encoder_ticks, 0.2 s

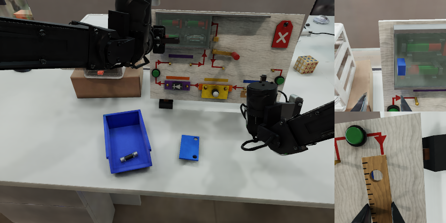R joints 25 108 48 42 40 97, 472 -213 106, 92 -28 -26, -27 0 -96, 21. L joints -30 99 78 6 -27 -7, 498 107 264, 96 -3 -28, -4 -100 0, 34. Camera -30 33 483, 74 3 -67, 5 -100 1
2331,3282,2594,2527,2498,3150,21,1706,3170,2932,2111,1737,1972,34

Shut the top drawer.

2379,3254,2622,2412,2497,3162,11,1719,3078,2846,2104,1745,1969,34
